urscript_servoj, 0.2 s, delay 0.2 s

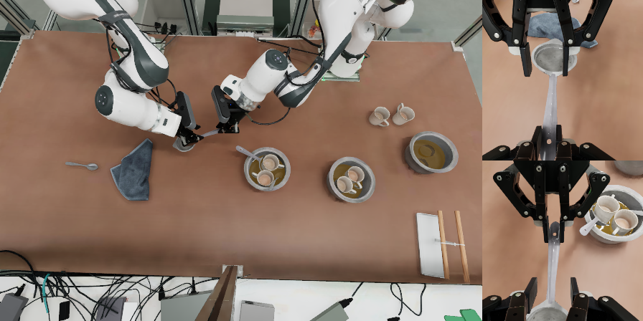R joints -10 18 41 -111 25 128 -95, 505 -139 240, -17 50 -85, 95 32 0, 43. L joints -25 26 -25 -108 -4 159 28, 475 -62 219, 17 -50 -85, -95 -32 0, 20. Camera 881 24 1037, -32 -1 -95, -3 100 0
servoj([-0.1750, 0.3202, 0.7156, -1.9400, 0.4290, 2.2380, -1.6637]) # right
rq_move(130) # right
servoj([-0.4307, 0.4570, -0.4392, -1.8791, -0.0668, 2.7817, 0.4851]) # left
rq_move(196) # left

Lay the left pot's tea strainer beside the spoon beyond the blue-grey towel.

servoj([-0.1790, 0.3049, 0.7166, -1.9542, 0.4321, 2.2417, -1.6656]) # right
rq_move(129) # right
servoj([-0.4424, 0.4636, -0.4312, -1.8686, -0.0500, 2.7786, 0.4589]) # left
rq_move(255) # left
